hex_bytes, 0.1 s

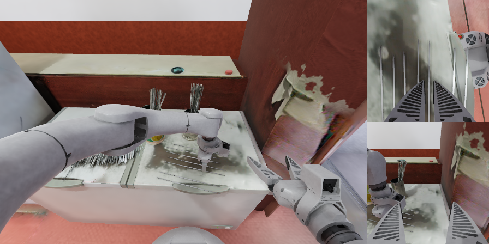R 285 430 289, 0 36 93, 100 0 0, 119. L 105 683 412, 2 100 1, -25 1 -97, 19. Base. Camera 715, 0 67 75, 100 0 0

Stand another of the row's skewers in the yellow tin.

80080080080080080002181780480B7F87FC812D4A800800800
